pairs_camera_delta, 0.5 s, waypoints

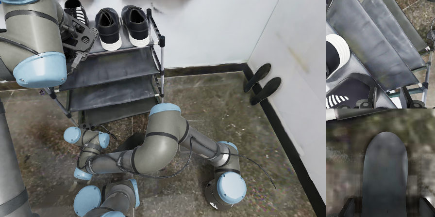R -429 225 1074, -2 32 95, 99 -10 5, 88. L -285 -187 556, -18 5 98, -41 91 -12, 35. Camera 1007, -1 -57 -82

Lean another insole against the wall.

R: position x=-1 y=-4 z=-5 rotation rx=+0.0 ry=-0.1 rz=+0.1 grip=-1 | L: position x=+0 y=+0 z=+0 grip=-1
